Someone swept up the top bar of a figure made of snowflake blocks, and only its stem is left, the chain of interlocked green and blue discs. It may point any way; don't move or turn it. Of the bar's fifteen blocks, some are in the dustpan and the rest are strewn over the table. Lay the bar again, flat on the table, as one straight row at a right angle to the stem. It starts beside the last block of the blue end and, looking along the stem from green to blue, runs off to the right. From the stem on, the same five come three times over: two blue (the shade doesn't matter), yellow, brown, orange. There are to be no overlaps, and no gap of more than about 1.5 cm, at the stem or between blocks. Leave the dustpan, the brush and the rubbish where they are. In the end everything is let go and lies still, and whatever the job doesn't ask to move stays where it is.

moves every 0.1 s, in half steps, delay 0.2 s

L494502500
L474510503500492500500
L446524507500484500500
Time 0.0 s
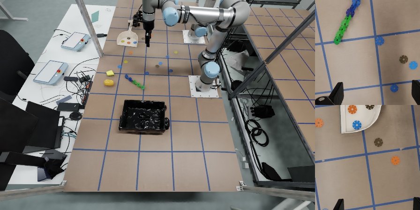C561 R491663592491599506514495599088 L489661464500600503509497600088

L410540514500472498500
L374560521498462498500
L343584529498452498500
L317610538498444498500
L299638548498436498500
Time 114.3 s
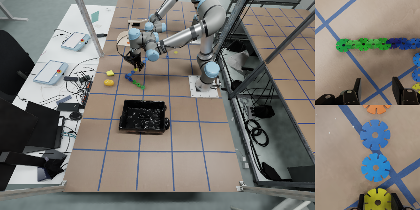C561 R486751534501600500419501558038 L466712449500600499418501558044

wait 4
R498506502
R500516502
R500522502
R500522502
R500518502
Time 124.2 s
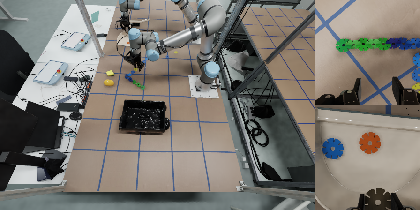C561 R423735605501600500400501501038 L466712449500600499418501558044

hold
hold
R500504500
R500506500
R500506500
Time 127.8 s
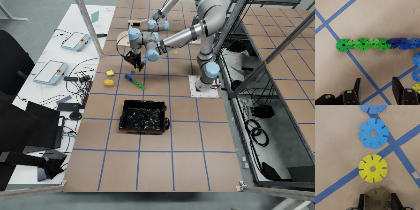C561 R492751544501600500418501557038 L466712449500600499418501558044

R500496498
R498496498
R498496498
hold
hold
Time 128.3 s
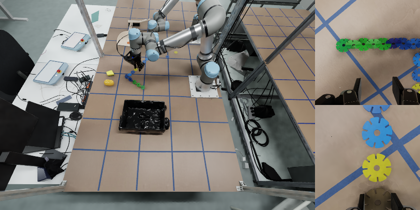C561 R493751543501600500419501559038 L466712449500600499418501558044

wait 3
R498468500500500500507
R498434500500500500507
R500402500500500500507
R500382500500500500507
R500370502
R502366502
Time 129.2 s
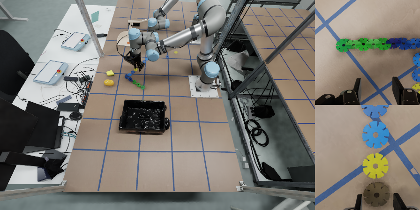C561 R493744543501600500419500559045 L466712449500600499418501558044

R502396502
R502428500
R502460500
R500480500
R500490500
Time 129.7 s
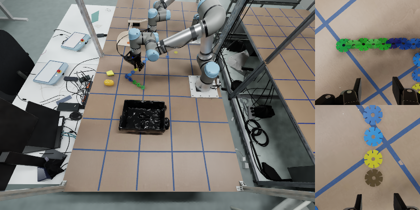C561 R493727543501600500419500559045 L466712449500600499418501558044

R500496500
hold
hold
hold
hold
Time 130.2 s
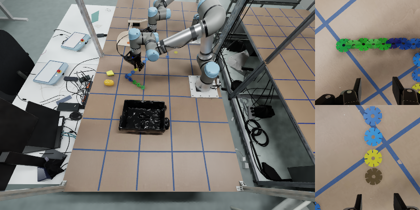C561 R493725543501600500419500558045 L466712449500600499418501558044

R498534500
R496602500
R500670502
R506690506
R508652506
R508604506
R506558506
R504532504
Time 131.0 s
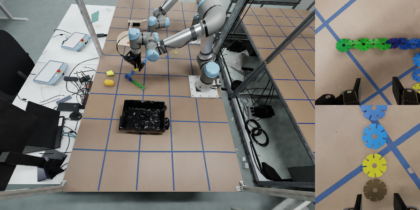C561 R492745543500600500419500558045 L466712449500600499418501558044

R502518504
R502510504
R502508504
R502504504
hold
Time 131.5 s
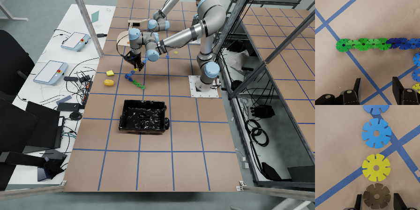C561 R493750543500600500419500558045 L466712449500600499418501558044

hold
hold
hold
hold
hold
hold
hold
R498496498
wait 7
R502504500
R502506500
R500510500
R500512500
R502514500
R502514500
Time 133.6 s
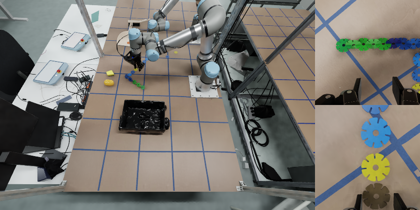C561 R493750543500600500419500559045 L466712449500600499418501558044

R502512502
R504512502
R504512502
R504514502
R502514502
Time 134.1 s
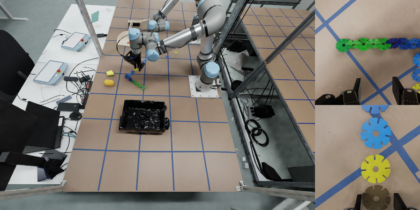C561 R493752543500600500419500558045 L466712449500600499418501558044

R502514502
R502514502
R502512502
R502510502
R504508502
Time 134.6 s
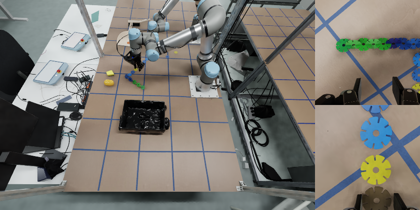C561 R493753543500600500419500559045 L466712449500600499418501558044

R504506502
R504504502
R502504502
hold
hold
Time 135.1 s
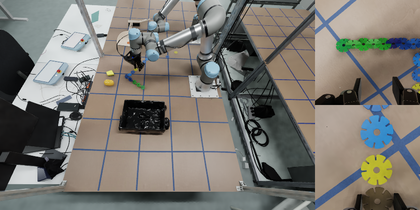C561 R493754543500600500419500558045 L466712449500600499418501558044

hold
R500498500500500500492
R500496500500500500492
R500484500500500500492
R500474500
R500500500
hold
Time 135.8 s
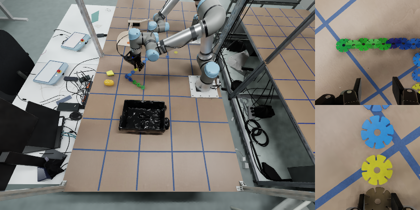C561 R493754543500600500419500558038 L466712449500600499418501558044

R498502498
R496502498
hold
hold
R500498500
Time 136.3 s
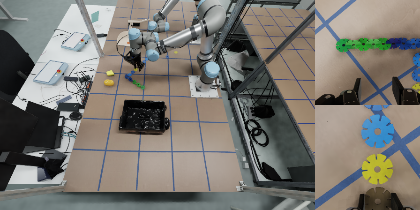C561 R493753543501600500419501558038 L466712449500600499418501558044

R500496500
R500484500
R500474500
R500450500
R496426500
R494434498
R494448498
R496466498
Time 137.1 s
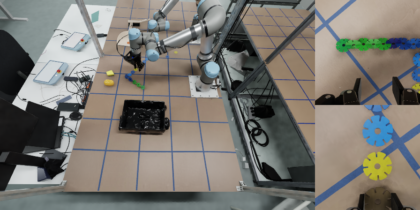C561 R494751543501600500419501558038 L466712449500600499418501558044

R496478500
R496486500
R496490500
R496494500
R498498500
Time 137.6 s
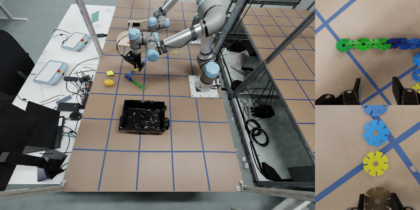C561 R493745543501600500419501558038 L466712449500600499418501558044

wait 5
R502504500
R502504500
R502504500
R502504500
hold
hold
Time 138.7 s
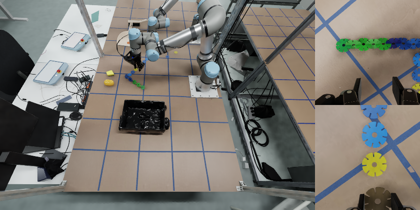C561 R493744543500600500419500558038 L466712449500600499418501558044

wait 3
R500512500
R502536500
R502550500
R500544500
R500532500
R500518500
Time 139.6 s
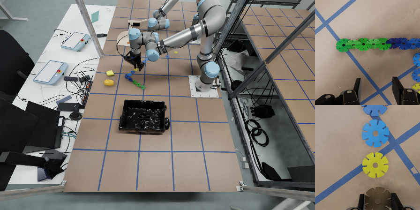C561 R493747543501600500419500558038 L466712449500600499418501558044

R500508500
hold
hold
hold
hold
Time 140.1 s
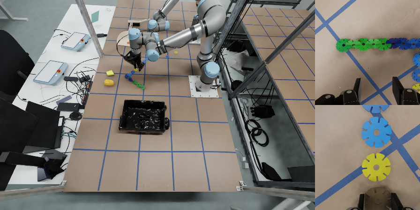C561 R493751543501600500419500558038 L466712449500600499418501558044

hold
R500504500
R500514502
R502520502
R502518502
R502514502
R500508502
R500504500
hold
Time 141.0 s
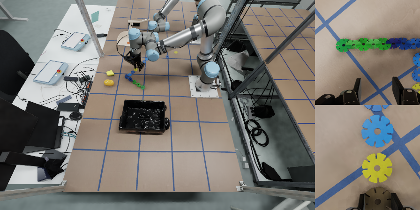C561 R493753543500600500419500558038 L466712449500600499418501558044

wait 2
R498494500500500500507
R498486500500500500507
R476450515500500500507
R455416527500500500507
R433384539
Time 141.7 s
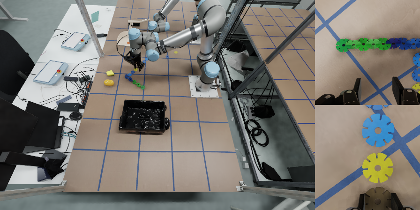C561 R493753543501600500419501558041 L466712449500600499418501558044

R421366548
R435392539
R455422527
R474452517
R486472508
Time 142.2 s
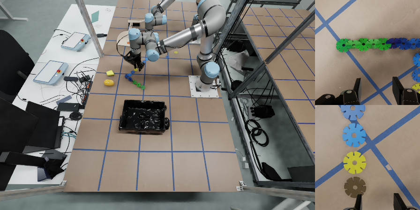C561 R485739549501600500419501558045 L466712449500600499418501558044

R492484504
R496490502
R498496500
hold
hold
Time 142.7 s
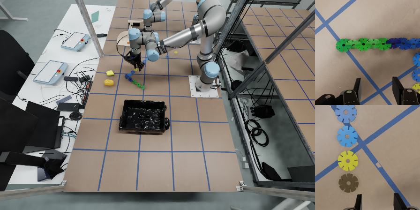C561 R482734550501600500419501558045 L466712449500600499418501558044

R502504498
R502504498
R502504498
R502504498
R504504498
R504504500
R502504500
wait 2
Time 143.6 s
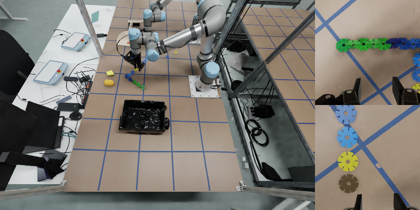C561 R482734550500600500419500559045 L466712449500600499418501558044

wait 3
R482500506500498500500
R434508523500492500500
R367518551500484502500
R298534588500476502500
R247552628500468502500
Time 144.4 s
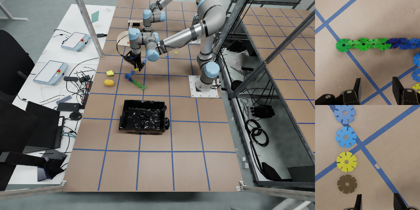C561 R480734551501600500418501557045 L466712449500600499418501558044

R290546613500474500500
R281558639500472500500
R289566653500472500500
R337554624500478500500
R351556625500478500500
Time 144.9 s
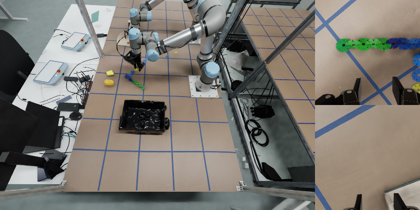C561 R449741566500600500411500546045 L466712449500600499418501558044

R388546602500484500500
R422532574500488500500
R451520549500492500500
R475510529
R486504514
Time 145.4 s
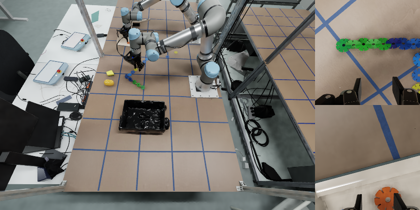C561 R428749583501600500407500536045 L466712449500600499418501558044

R492502508
R496500504
R498500502
hold
hold
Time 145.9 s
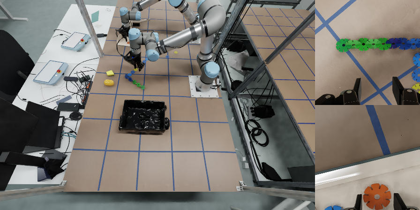C561 R425750585501600500406500535045 L466712449500600499418501558044

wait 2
R500502500
R500504500
R500506500
R500508500
R502510500
R502512500
R502512500
R502512500
R502512500
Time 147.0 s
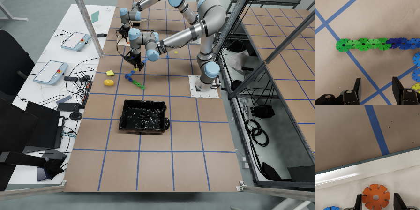C561 R425750586500600500406500535045 L466712449500600499418501558044

R502512500
R502512500
R502510500
R502510500
R502508500
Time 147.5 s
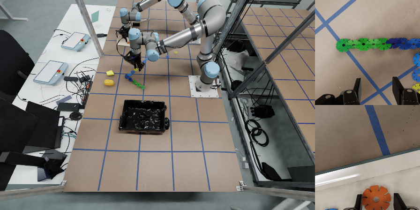C561 R425752586500600500406500535045 L466712449500600499418501558044

R502506500
R502506500
R502504500
R502504500
hold
hold
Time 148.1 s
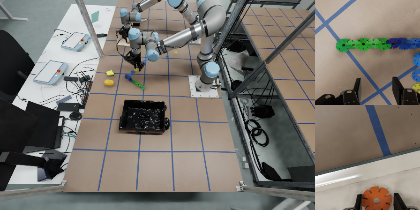C561 R425753586500600500406500535045 L466712449500600499418501558044

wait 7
R502496500500500500490
R502494500500500500490
R502484500500500500490
R502474500
R522448492
R540420481
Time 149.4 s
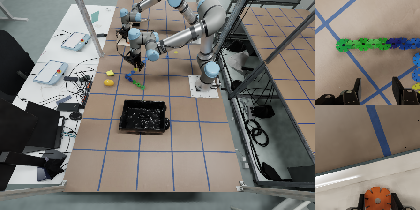C561 R425753585500600500406500535038 L466712449500600499418501558044

R559398473
R573386464
R559408471
R542434479
R524460487
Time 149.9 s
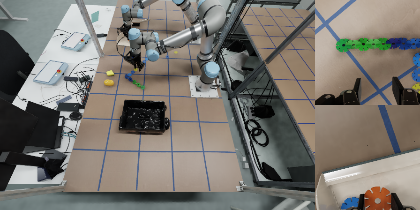C561 R431744584501600500406501535038 L466712449500600499418501558044

R512478494
R506486496
R502490498
R500494498
hold
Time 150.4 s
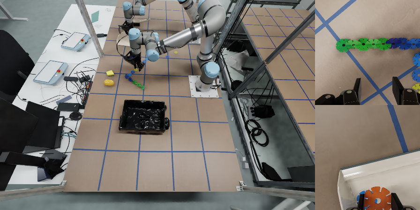C561 R436736581501600500406500535038 L466712449500600499418501558044

hold
hold
R498504502
R498504502
R498504502
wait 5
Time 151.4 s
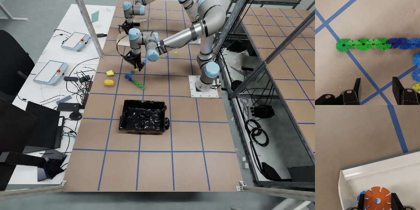C561 R436736581500600500406500535038 L466712449500600499418501558044

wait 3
R512502490500502500500
R545512463500506500500
R594526430500514500500
R656538393500520500500
R713552369500528500500
R682542394500522500500
R716548393500526500500
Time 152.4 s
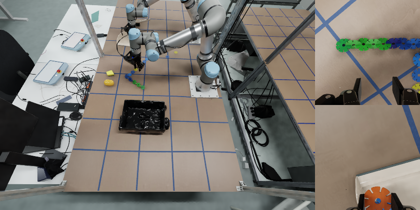C561 R445739574501600500408500539038 L466712449500600499418501558044

R736550403500526500500
R692540426500522500500
R705542433500522500500
R693538448500520500500
R663532460500516500500
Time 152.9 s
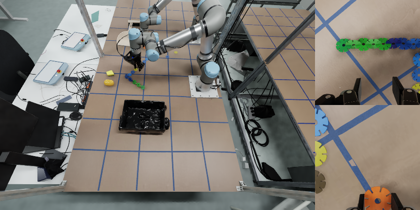C561 R476746559501600500414501551038 L466712449500600499418501558044

R619522473500512500500
R574512484500508500500
R542506491
R522502496
R512500496
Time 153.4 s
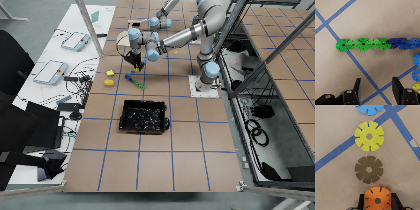C561 R497750553501600500418501558038 L466712449500600499418501558044

R506498498
R504498498
hold
hold
hold
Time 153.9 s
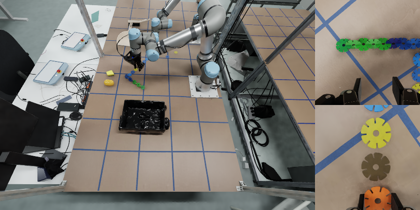C561 R500751553501600500419501559038 L466712449500600499418501558044

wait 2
R498506502
R500516502
R500522504
R502520504
R502516504
R500510502
R500508502
R500506502
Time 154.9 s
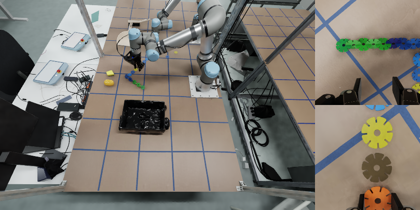C561 R500752552500600500419500558038 L466712449500600499418501558044

R500504502
hold
hold
hold
hold
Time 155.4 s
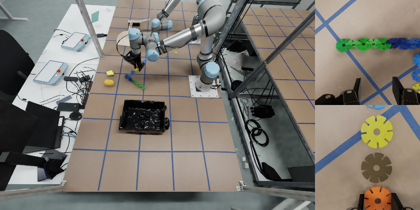C561 R500753553501600500419501558038 L466712449500600499418501558044

hold
R500492500500500502504
R500486500
R484456510
R466426519
R466432519
R470444515
R480464508
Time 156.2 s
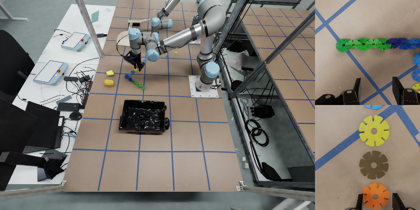C561 R499750554501600500419500558042 L466712449500600499418501558044

R488478504
R494488500
R498496498
hold
R502506498
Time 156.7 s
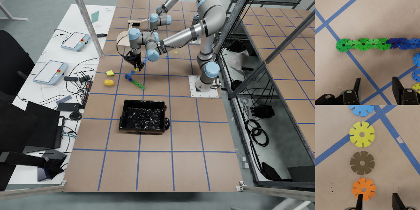C561 R496743556500600500419500558042 L466712449500600499418501558044

R504508498
R504508498
R504508498
R506508500
R504504500
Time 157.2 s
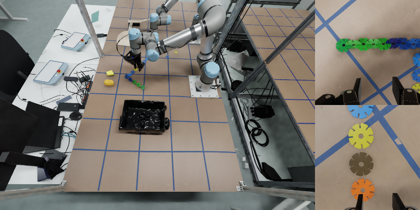C561 R495743555499600500419499559042 L466712449500600499418501558044

hold
hold
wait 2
R482496506500506500500
R438492521500522500500
R375486547500546500500
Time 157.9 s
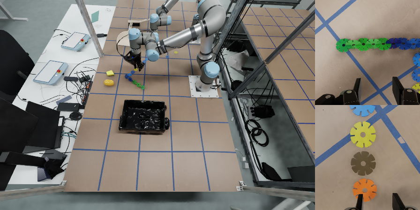C561 R496744555500600500419500558042 L466712449500600499418501558044

R310480580500572500500
R261476617500592500500
R302480602500578500500
R293480625500584500500
R299482638500586500500
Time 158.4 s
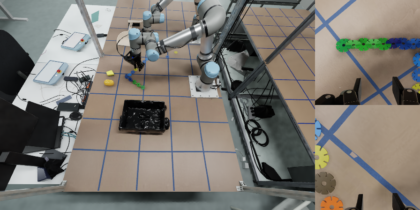C561 R480742561500600500433500574042 L466712449500600499418501558044

R309484644500584500500
R343488627500572502500
R392492592500550502500
R435494557500530502500
R465496533500516500500
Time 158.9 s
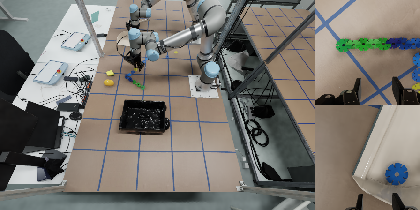C561 R450740581501600500471500596042 L466712449500600499418501558044

R482498516500508500500
R490498508
R494498506
R496500504
hold
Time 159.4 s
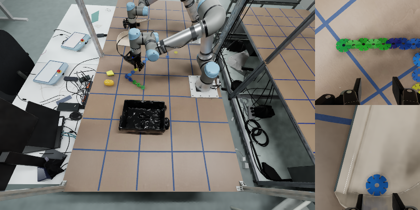C561 R442739587501600500483500599042 L466712449500600499418501558044

hold
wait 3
R500510498
R500520498
R502530498
R502536500
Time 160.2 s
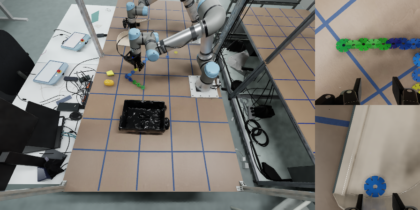C561 R442739588500600500484500599042 L466712449500600499418501558044

R502536500
R502534500
R502528500
R502526500
R502524500
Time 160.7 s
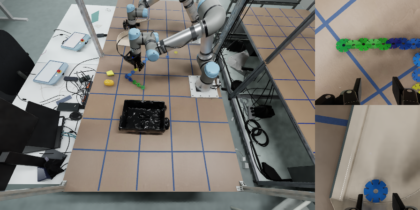C561 R441744588500600500484500599042 L466712449500600499418501558044

R502524500
R502522500
R502520500
R502518500
R502518500
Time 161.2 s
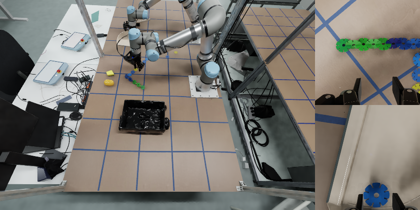C561 R441747588500600500484500599042 L466712449500600499418501558044

R502516500
R502514500
R502514500
R502512500
R502512500
